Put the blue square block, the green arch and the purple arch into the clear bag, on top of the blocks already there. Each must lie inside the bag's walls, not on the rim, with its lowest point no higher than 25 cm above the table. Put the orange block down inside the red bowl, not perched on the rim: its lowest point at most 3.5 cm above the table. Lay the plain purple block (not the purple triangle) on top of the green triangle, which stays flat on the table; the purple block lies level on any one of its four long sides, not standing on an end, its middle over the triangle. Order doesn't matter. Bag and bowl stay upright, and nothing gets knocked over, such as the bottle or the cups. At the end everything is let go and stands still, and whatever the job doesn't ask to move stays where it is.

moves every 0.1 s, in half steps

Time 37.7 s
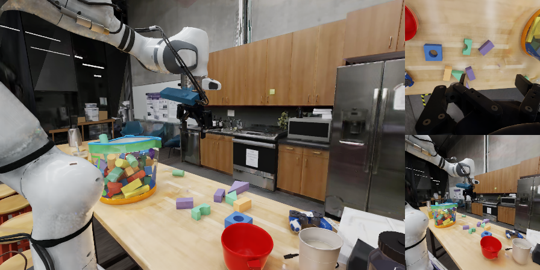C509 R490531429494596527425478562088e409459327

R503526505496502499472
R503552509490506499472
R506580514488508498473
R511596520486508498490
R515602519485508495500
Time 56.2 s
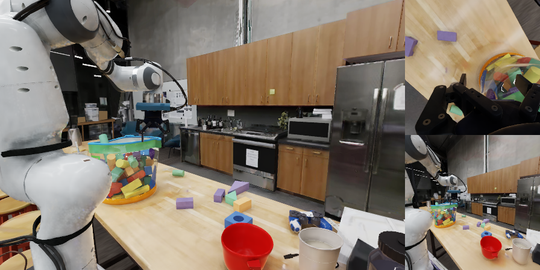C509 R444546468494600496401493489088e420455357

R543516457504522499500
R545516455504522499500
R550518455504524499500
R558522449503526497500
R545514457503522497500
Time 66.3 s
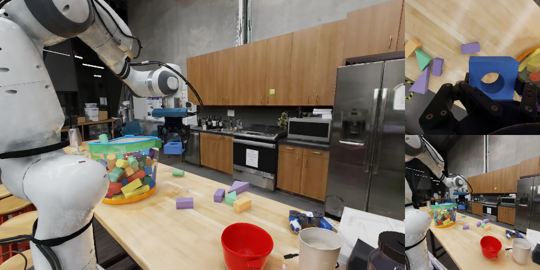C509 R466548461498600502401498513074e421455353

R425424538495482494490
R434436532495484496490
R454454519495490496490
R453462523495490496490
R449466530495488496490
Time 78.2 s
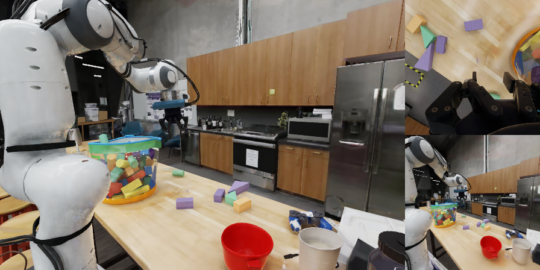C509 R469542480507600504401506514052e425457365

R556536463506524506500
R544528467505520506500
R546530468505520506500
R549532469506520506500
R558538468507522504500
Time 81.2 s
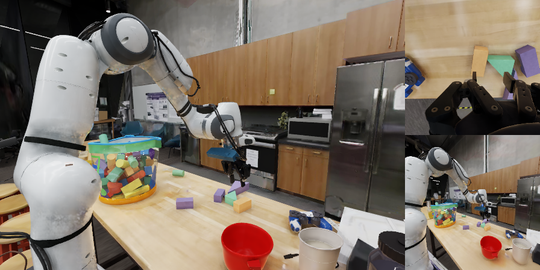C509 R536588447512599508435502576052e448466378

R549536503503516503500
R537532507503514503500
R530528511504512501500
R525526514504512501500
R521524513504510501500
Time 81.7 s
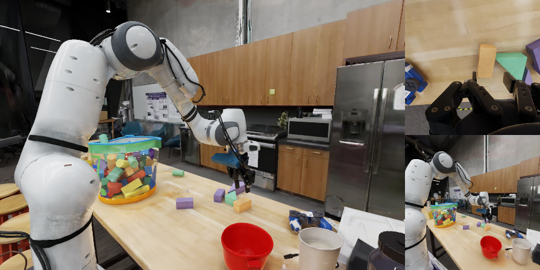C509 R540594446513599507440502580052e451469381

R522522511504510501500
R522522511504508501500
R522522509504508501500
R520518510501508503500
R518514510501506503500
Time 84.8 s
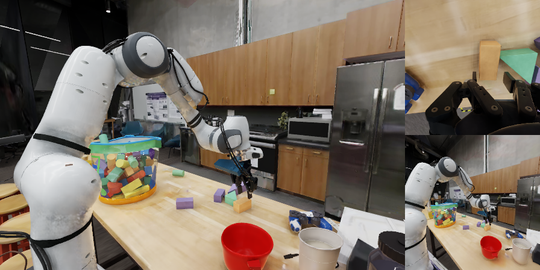C509 R543601448512599508444500583052e455473386

R517554512
R515558511
R514562510500500500500
R514552510
R515538511
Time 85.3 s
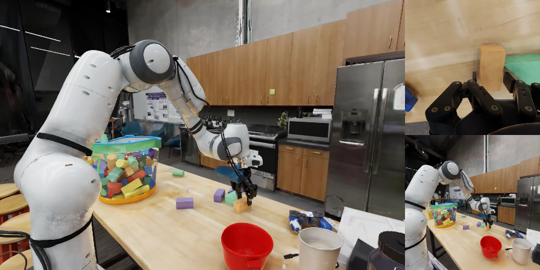C509 R543609447511599507444501583052e457476389

R517526512
R515518511
R514514509503500497460
R510512507503500497460
R507510504503500499460
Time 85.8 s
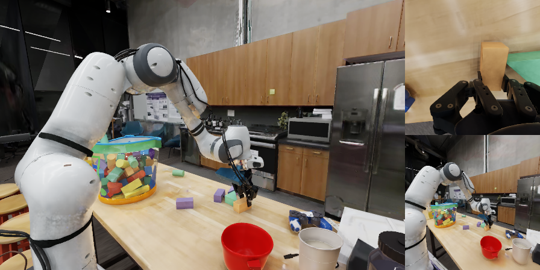C509 R544610448512599508444500583034e459478390

R503506503500500500465
R501504503500500500467
R502504501500500500467
R498492499500500500467
R496478499
R490446478
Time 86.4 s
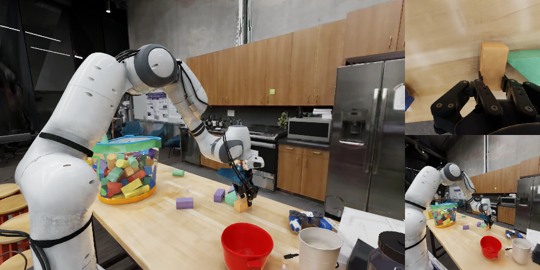C509 R545610449513599509444500583033e459477389

R484418457
R476410430497502503490
R465410403496502505490
R457420388494504506490
R456442405494502506490
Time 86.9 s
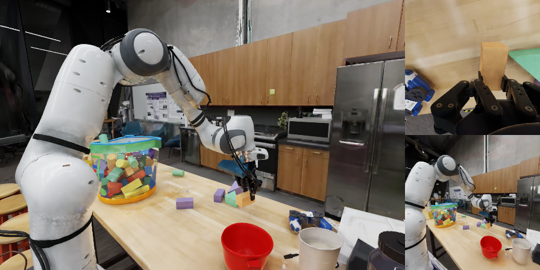C509 R546599440512599509446499584033e455471383

R455450402494502506490
R456454400494500506490
R456454392492500506490
R460458406492500504490
R459454403492500504490
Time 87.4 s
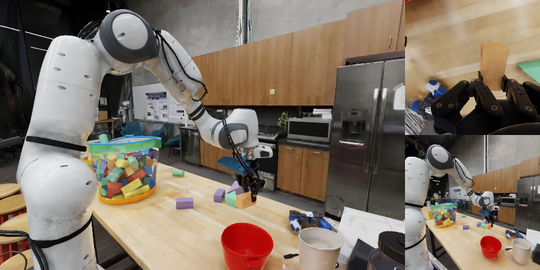C509 R543593426509599507448498585033e450465374

R457454401492500504490
R457452390492500506490
R458458405492500504490
R459458403494500505490
R455456402494500505490
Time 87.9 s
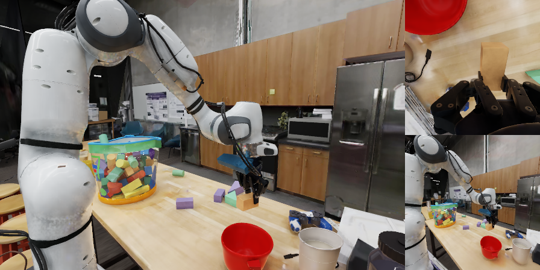C509 R541588412506600506450498586033e446461366

R454456393492500504490
R457460409492500504490
R456460407494500505490
R455460409494500505490
R458462407492500504490
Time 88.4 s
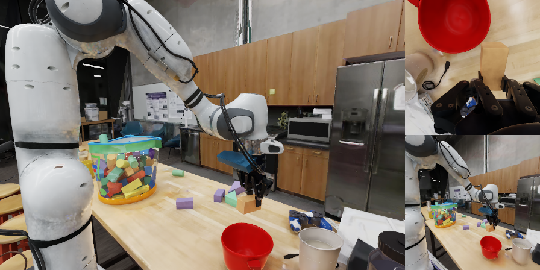C509 R539582398504600504451498587033e441458359

R458464414492500504490
R459470435495500503490
R461474444
R464478449495500503490
R464480449494498505490
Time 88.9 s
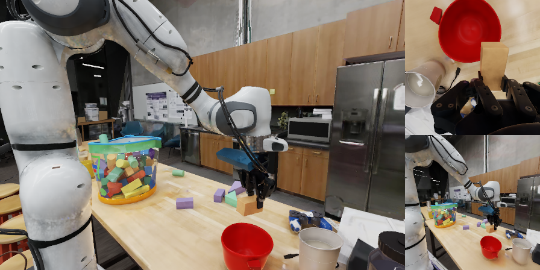C509 R537579389502600503453498588033e437457354

R465482451494498505490
R468482454493498502490
R467482456493498502490
R466482460493500502490
R466482460
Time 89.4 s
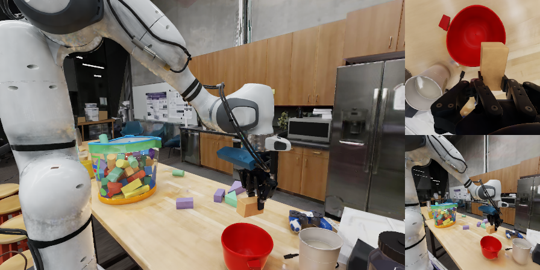C509 R536577385500600502453498588033e436457352

R468484463
R468486467
R469488472
R470490476
R469490478
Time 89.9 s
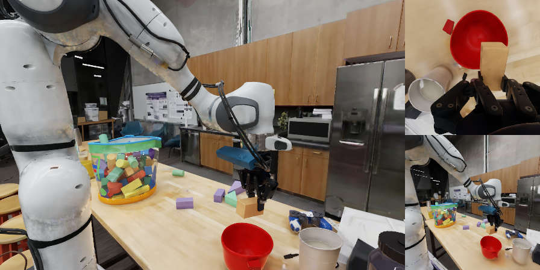C509 R535577382500600501453499588033e434456351

R474490482
R482490490
R490492497
R497496501
R501500504
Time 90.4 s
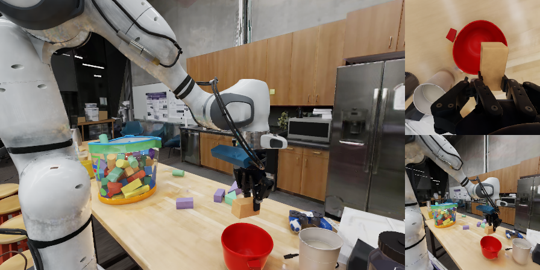C509 R532575380500600500453500588033e431456348

R505502504
R505504504
R505504504
R506504502
R506504502
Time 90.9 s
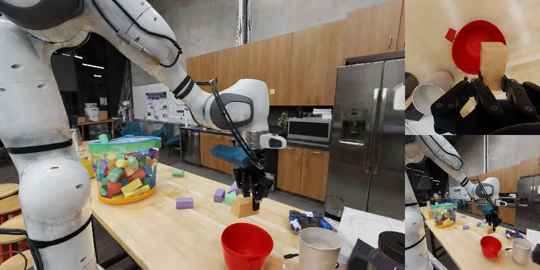C509 R532575381500600500453500588033e431456348

R506504500
R506504500
R506504500
R502530486
R500556473
R498572466
R498590472
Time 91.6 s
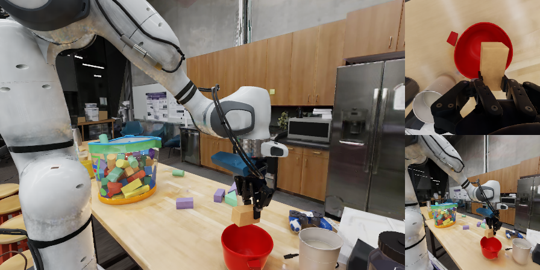C509 R531581377499600499454501589033e433456350

R498592480
R499584491503494499490
R501572498504496499490
R501554503506498500490
R501544504508498500490
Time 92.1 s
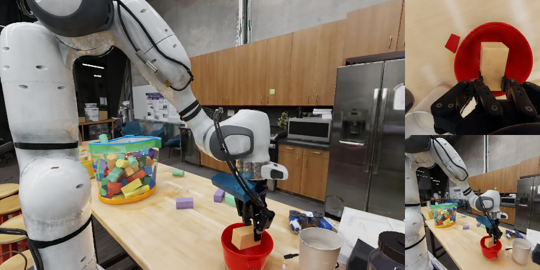C509 R531595374499600496453503588033e441458355

R500536506509498499490
R500532508509498499490
R500528508509498499490
R498528508509498499490
R498526508509498499490
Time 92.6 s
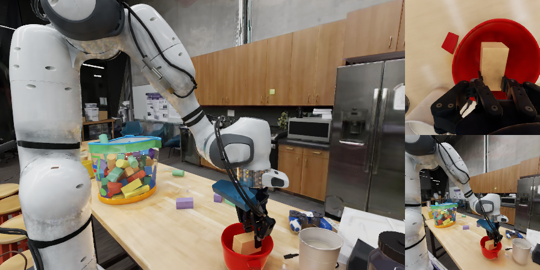C509 R532599374499600497453503588033e444459358

R498526508509500499490
R497524510509500499490
R497518510507500498490
R497514510507498498490
R495510509506498500490
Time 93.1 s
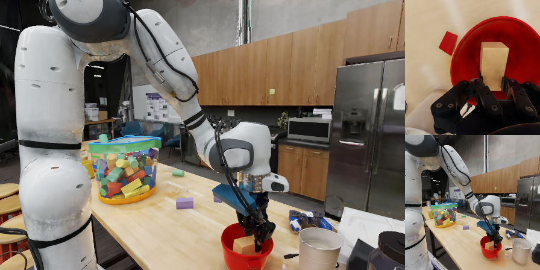C509 R532602374500600497453503588033e446460359

R495508509506498500490
R495506509509498499490
R497506510509500499490
R496506505506500500490
R497504501
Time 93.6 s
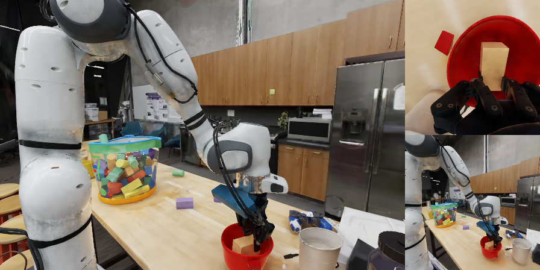C509 R531603375500600499453500588033e446460359

hold
hold
hold
hold
hold
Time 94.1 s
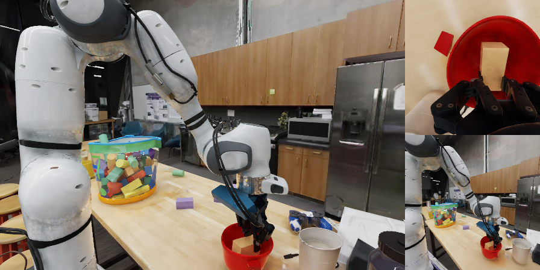C509 R531603375500600500453500588033e446460359

hold
hold
hold
R499498502500500500519
R500498500500500500519
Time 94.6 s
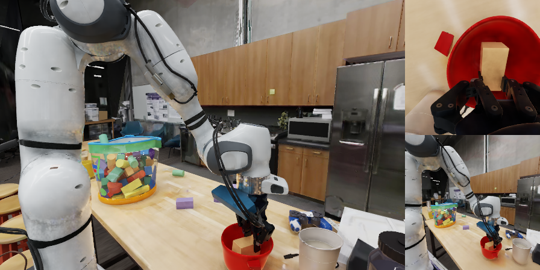C509 R531603375500600500453500588036e446460359

R500498500500500500519
R500498500500500500513
R500480500
R500464500
R499424502
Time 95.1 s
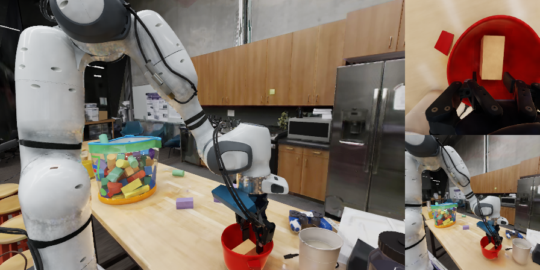C509 R532602376500600500453500588052e445460359

R499384504
R491390531498506499536
R483408555498512499536
R476440576498516499535
R479468562496514501522
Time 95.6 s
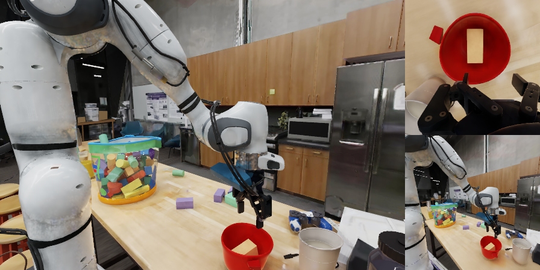C509 R531588385500600503456497590083e437457354

R482484566494516500508
R483492568491520501500
R486494579493524502500
R491496562493520502500
R494502567493522502500
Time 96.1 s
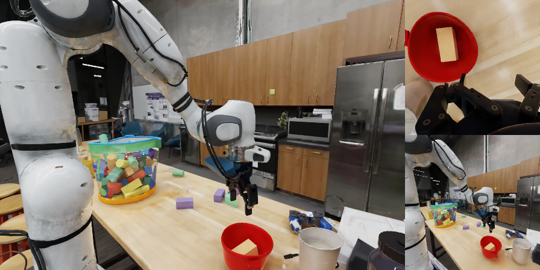C509 R527588399501600503466497594087e437457357

R495506572493524502500
R494510586493528502500
R496508572493522502500
R497510577495522503500
R496510580495524503500
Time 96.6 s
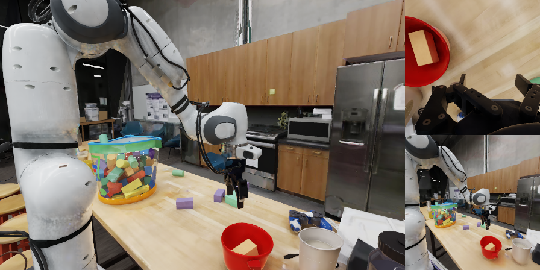C509 R525589412501600502478499598087e439458362

R495510591497528503500
R496508574497524503500
R495508578497524503500
R494508580495526503500
R492508592495528503500
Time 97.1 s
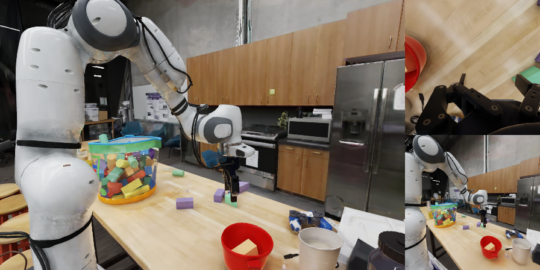C509 R523591426501600502491498600087e442461368

R493506577495524503500
R494510580495524503500
R493510582497526503500
R492510592497528503500
R495508576495522503500
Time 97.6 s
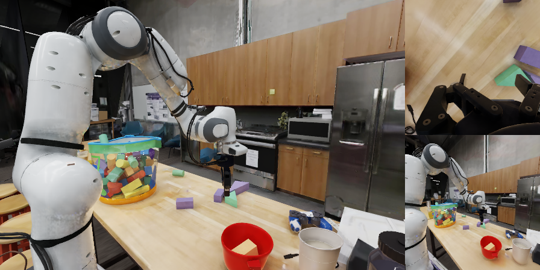C509 R521593441501600502505498600087e444464376

R495510578495524503500
R493512584495526503500
R492514592495528503500
R495510576495522503500
R495516576496524501500
